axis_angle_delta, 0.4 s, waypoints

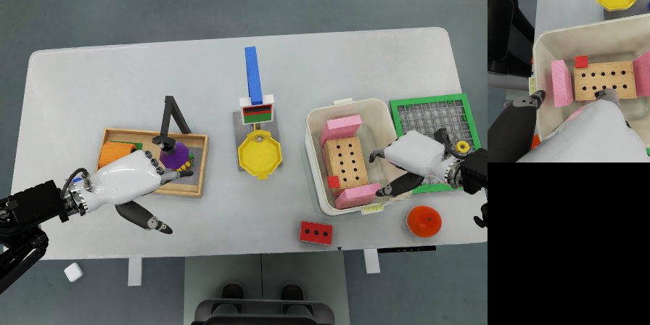R 361 -252 94, -15 40 -90, 99 8 -12, 61, tips 41 85 228, 51 165 223, 11 109 168, -6 123 161, -22 138 155. L 303 169 159, -13 -57 -81, 93 -35 10, 91, tips -66 62 229, -74 177 215, -16 105 170, 1 120 164, 17 134 159. Camera 160 -10 869, 29 5 -96, 1 -100 -5

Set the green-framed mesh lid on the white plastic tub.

right position: 1.1 -1.3 4.3; rotation: -0.83 -0.56 -0.01 2.4; gripper: 6.6; little: 0.0 0.0 0.0
left position: 0.0 0.0 0.0; gripper: 9.4; thumb: 0.1 0.0 0.0; index: 0.0 0.0 0.0; middle: 0.0 0.0 0.0
